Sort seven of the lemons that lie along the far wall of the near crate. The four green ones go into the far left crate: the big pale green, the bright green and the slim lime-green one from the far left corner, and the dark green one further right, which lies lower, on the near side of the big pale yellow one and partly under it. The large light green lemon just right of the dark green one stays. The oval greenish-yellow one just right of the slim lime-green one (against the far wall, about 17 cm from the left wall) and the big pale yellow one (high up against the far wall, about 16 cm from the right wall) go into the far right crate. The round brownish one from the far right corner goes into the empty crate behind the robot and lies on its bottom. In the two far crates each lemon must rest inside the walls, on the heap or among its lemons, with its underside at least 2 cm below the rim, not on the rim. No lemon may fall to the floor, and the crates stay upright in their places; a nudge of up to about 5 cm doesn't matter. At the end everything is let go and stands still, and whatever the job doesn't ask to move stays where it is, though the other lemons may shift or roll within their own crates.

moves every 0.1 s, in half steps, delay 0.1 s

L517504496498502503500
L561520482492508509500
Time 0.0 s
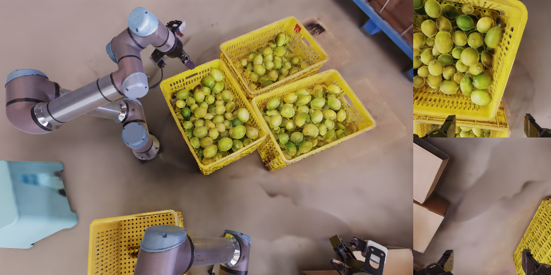C571 R609686219538587530442497582088 L480687402537588529440499580088

L625544456486518519500
L693574418478526531500
L749610378473534542500
L707594392478528536500
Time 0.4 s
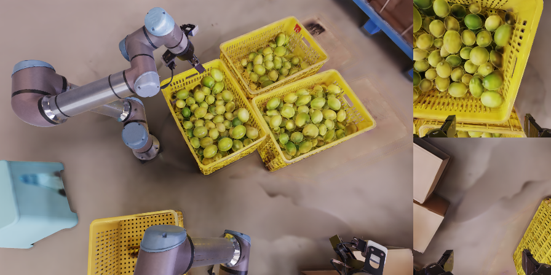C571 R609686219538587530442497582088 L492692397533592522446499584088

L722620361479532541500
L658592391485522531500
L672618362485526535500
L670636342485526538500
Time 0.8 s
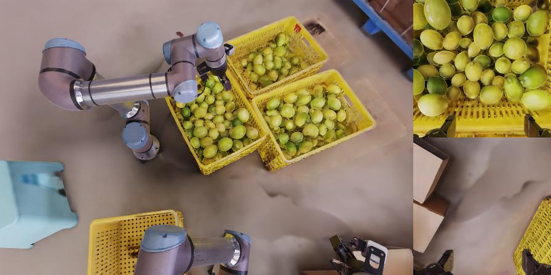C571 R609686219538587530442497582088 L520706381518598510458499591088

L634612369488520530500
L622616366490520531500
L591594392491516525500
L563568422494510517500
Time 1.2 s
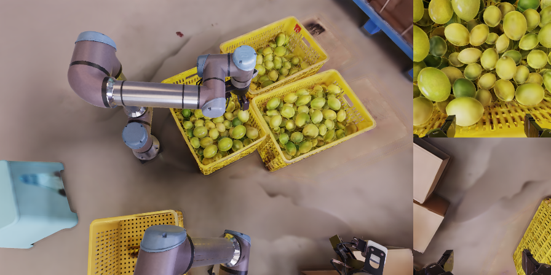C571 R609686219538587530442497582088 L536719367506600504466499594088

L539544449497506512500
L520524472498504506500
L510512485
L504506493
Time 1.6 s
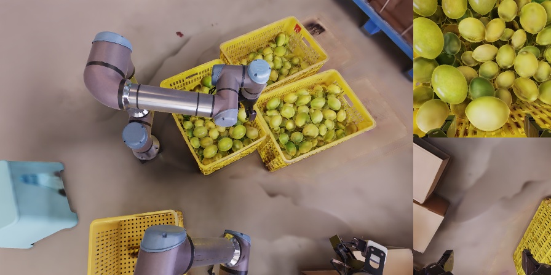C571 R609686219538587530442497582088 L542726359500600502469498595088

L502502497
hold
hold
hold
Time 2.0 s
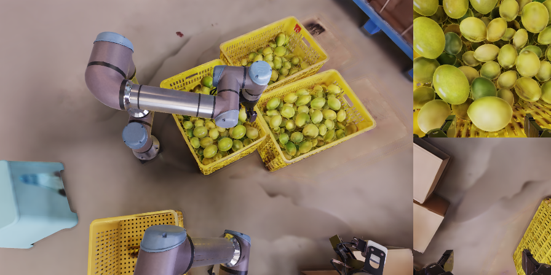C571 R609686219538587530442497582088 L542726358500600502470498595088

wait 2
L502510504
L504520505
L506532509
L506540509
L505546508
L503548507
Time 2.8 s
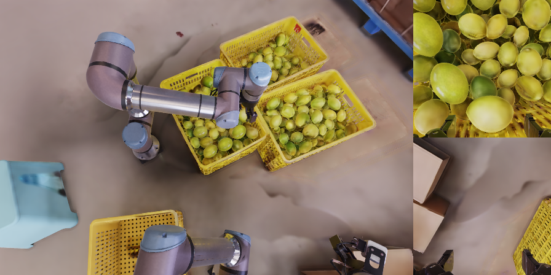C571 R609686219538587530442497582088 L543729359500600502470498595088

L501546506
L501542503
L501538503
L501534503
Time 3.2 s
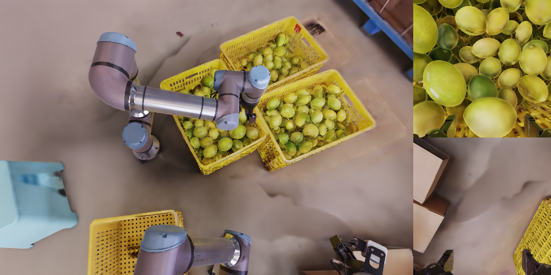C571 R609686219538587530442497582088 L543734360500600502470498595088

L499532502
L499528502
L499522502500498500483
L499516502500498500483
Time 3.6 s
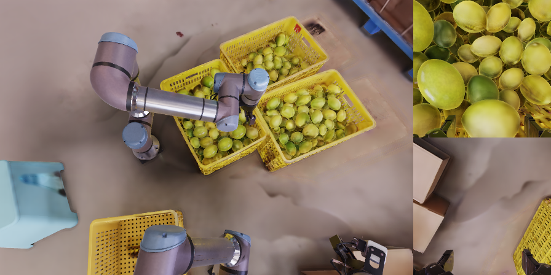C571 R609686219538587530442497582088 L543738360500600502470498595088

L499512502500498500460
L499508502500498500460
L499506502500498500460
L497504501500500500460
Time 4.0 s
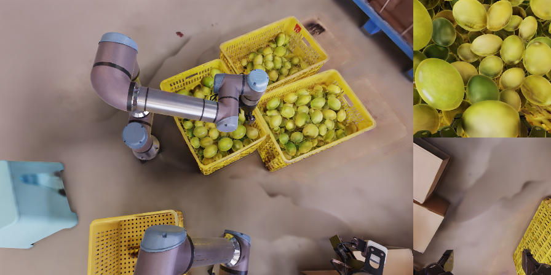C571 R609686219538587530442497582088 L543739360501600502469498595071

L497494501500500500460
L497482501500500500460
L497468501
L497454501
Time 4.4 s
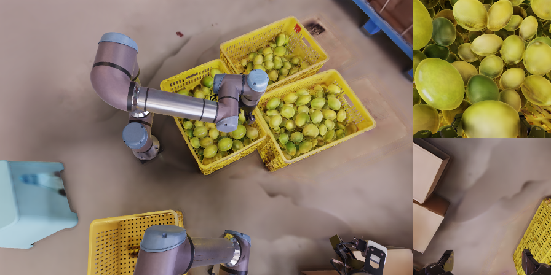C571 R609686219538587530442497582088 L543738360500600502469498595071

L499434502
L500418500
L503392499
L508370498501500498490
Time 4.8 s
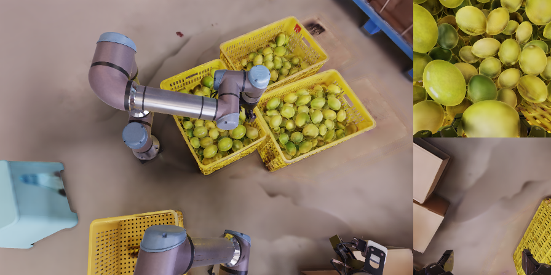C571 R609686219538587530442497582088 L543732360500600502469498595071

L540364490506504490490
L571364481512508481490
L590378474513510475490
L598394472514510474490
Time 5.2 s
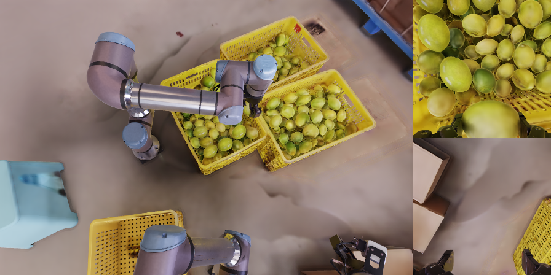C571 R609686219538587530442497582088 L549715358505600504471497596071

L576426477510508480490
L553452484507506488490
L530472490504504493490
L517486496
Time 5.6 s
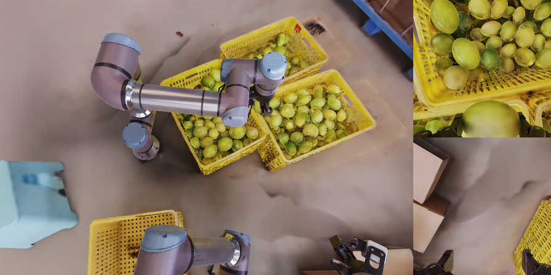C571 R609686219538587530442497582088 L557707356512599508473496596071

L508492498
L503496499
hold
hold
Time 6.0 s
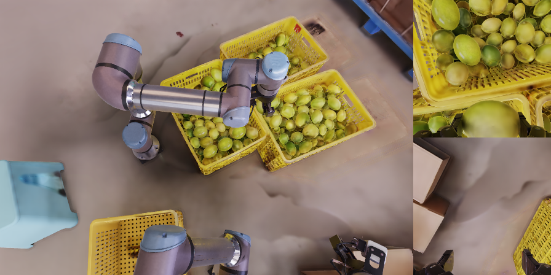C571 R609686219538587530442497582088 L558705355514599509474495596071

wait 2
L522510495501500498490
L581538480503502495490
L655578460506504490490
L715618439507506485490
L682604447506504487490
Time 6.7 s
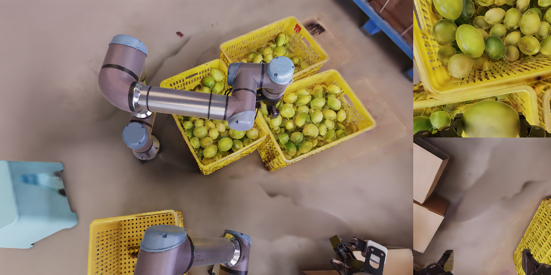C571 R609686219538587530442497582088 L567709353515598510475494597071

L685616442506506487490
L650600450505504489490
L606576463505502492490
L567550476503502495490
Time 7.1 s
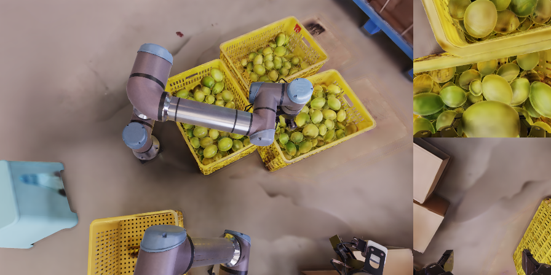C571 R609686219538587530442497582088 L589722347521597512477493597071

L536528487
L519514493
L509508496
L506504499
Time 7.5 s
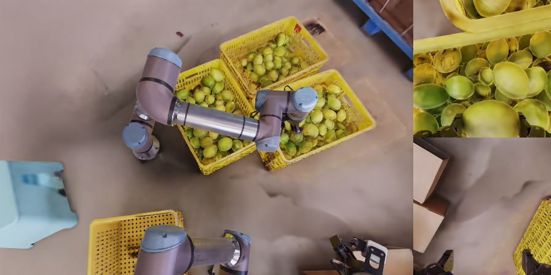C571 R609686219538587530442497582088 L595727344523597513478492597071

hold
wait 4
L497508501
L497518501
L497528501
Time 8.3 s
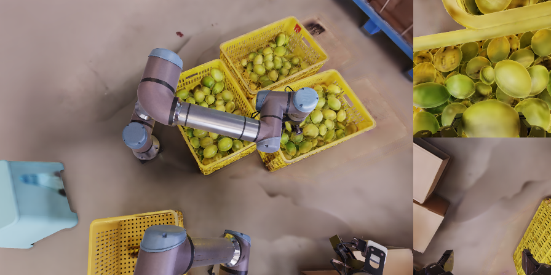C571 R609686219538587530442497582088 L596728344523597513478492597071

L496536502
L496540502
L496544502
L497540501
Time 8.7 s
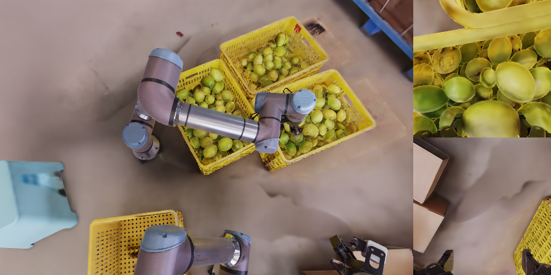C571 R609686219538587530442497582088 L595731344523596513478492597071

L497536501
L497532501
L497528501
L497522501500500500518
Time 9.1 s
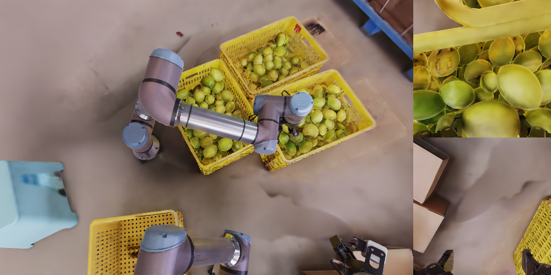C571 R609686219538587530442497582088 L595735344523596513478492597071

L498516499500500500518
L500510500500500500518
L500504500500500500518
L497486498500500500518
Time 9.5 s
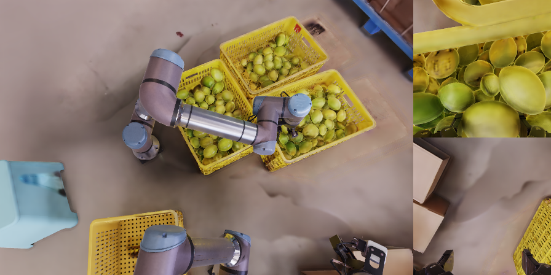C571 R609686219538587530442497582088 L595737344523596513478492597085

L494470498
L486446500500496500500
L478420501
L454404516497482493500
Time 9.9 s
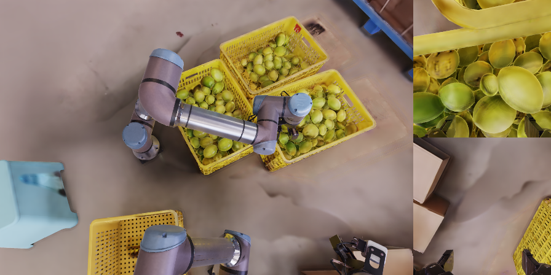C571 R609686219538587530442497582088 L594735344523597513477492597088

L432396533496472491500
L411394548496462488493
L395394562494454487493
L386396568494450487490
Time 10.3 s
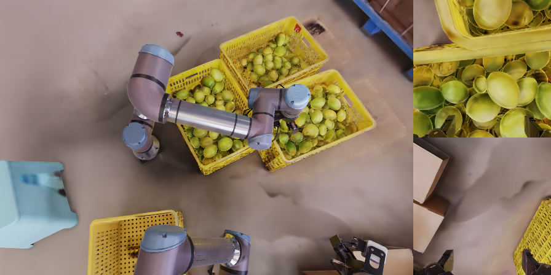C571 R609686219538587530442497582088 L586722348525596514466495594088

L382396572494448487490
L379396573494446487491
L378396574495446485494
L388404569494450487494
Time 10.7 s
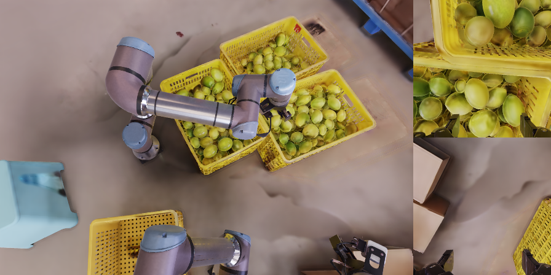C571 R609686219538587530442497582088 L574711356526595517448499586079

L397414563496456488495
L425438545496468491500
L450460530499480494500
L470476517499488497500
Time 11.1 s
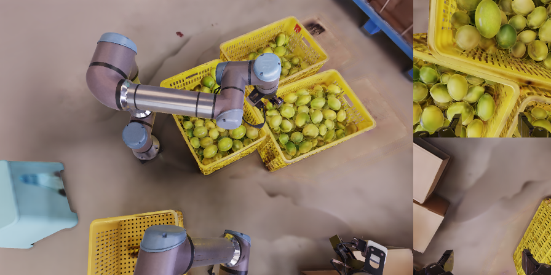C571 R609686219538587530442497582088 L561700363528594521433504574074

L485488509499494497500
L492492505
L496496502
L497496501
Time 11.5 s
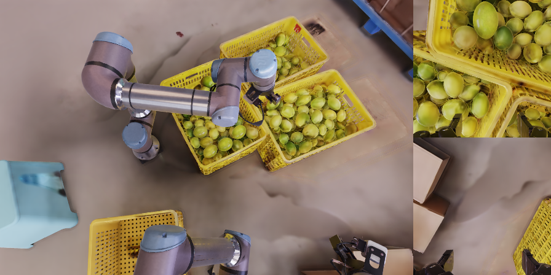C571 R609686219538587530442497582088 L560698364528594521431504572074

hold
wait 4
L494508506500498500500
L473528521498490499500
L440556543498480496500
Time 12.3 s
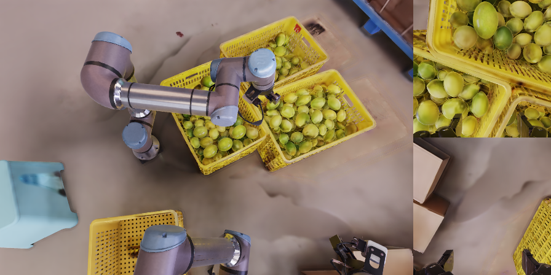C571 R609686219538587530442497582088 L559699365528594521430505572074

L401586568497466493500
L366616586495456490500
L335640597494448487500
L318652598495446485500
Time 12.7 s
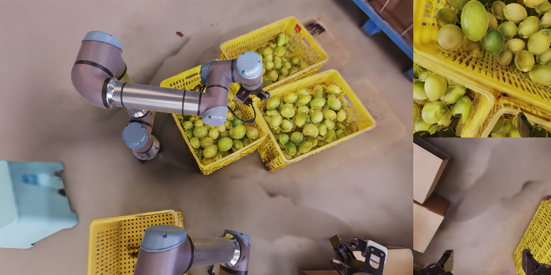C571 R609686219538587530442497582088 L549707372528593523423508563074

L354620574496458488500
L357616566496460488500
L373604555496464491500
L394586544498472492500
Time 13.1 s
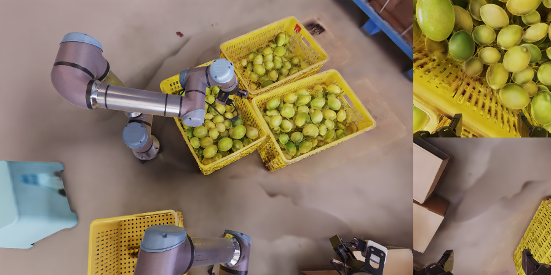C571 R609686219538587530442497582088 L528725382528592527412514545074

L424562530499480494500
L453538518499488497500
L475520510498494499500
L487510506
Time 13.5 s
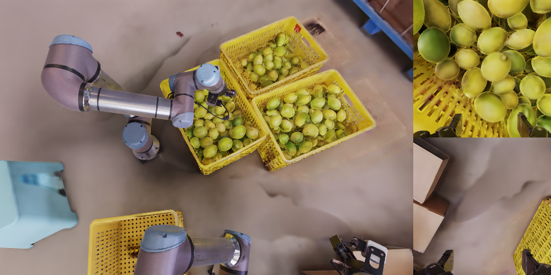C571 R609686219538587530442497582088 L520732386528592529409516538074

L493506503
L497502501
hold
hold
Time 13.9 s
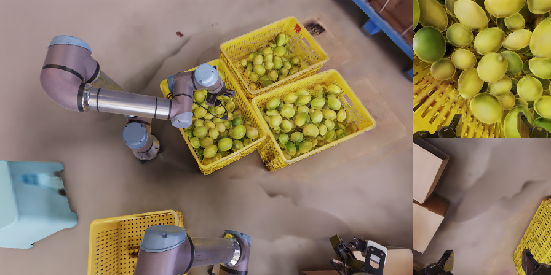C571 R609686219538587530442497582088 L519732386528592529408516537074

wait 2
L505510503
L508520505
L511528509
L512536510
L512540510
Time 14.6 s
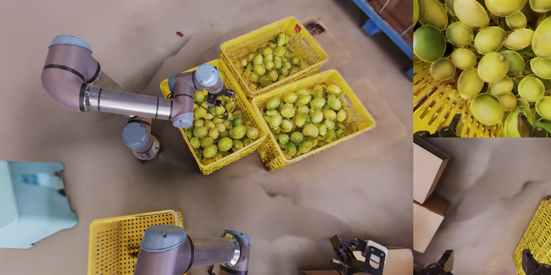C571 R609686219538587530442497582088 L520735387528592529408516537074

L514542511503498499500
L513542513
L513542513
L513542513
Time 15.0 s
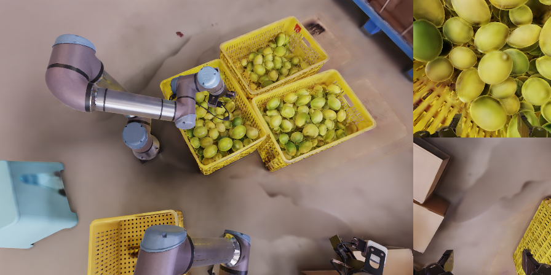C571 R609686219538587530442497582088 L521739388528591529408517537074

L513542513
L513542513
L512542515
L511540512
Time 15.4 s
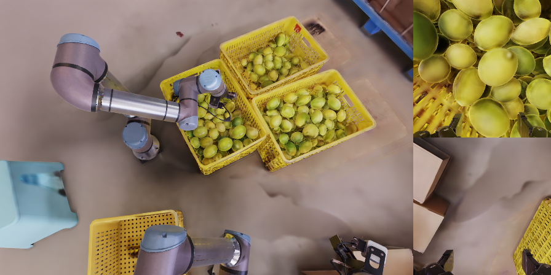C571 R609686219538587530442497582088 L523744390528591530408517536074

L510538511
L508534510
L508530510
L506528509
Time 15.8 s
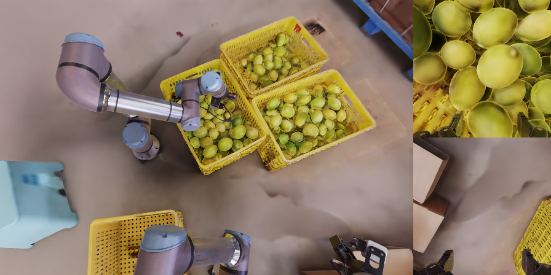C571 R609686219538587530442497582088 L524748391528591530408516536074

L507524507
L506518506500500500490
L504514505500500500490
L503510502500500500460
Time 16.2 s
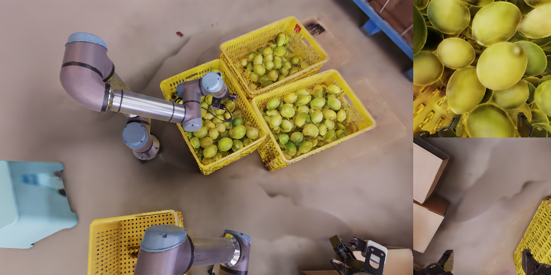C571 R609686219538587530442497582088 L525750392528591530408517536074

L502508501499500502460
L500504500499500502460
L500502500499500502460
L497488498500500500460
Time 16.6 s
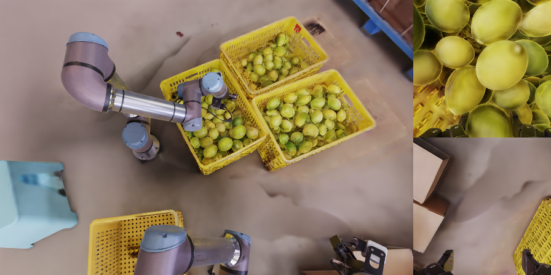C571 R609686219538587530442497582088 L525751392528591530408516536055

L493474496500500500460
L495460497500500500460
L497448498500500500460
L497432498
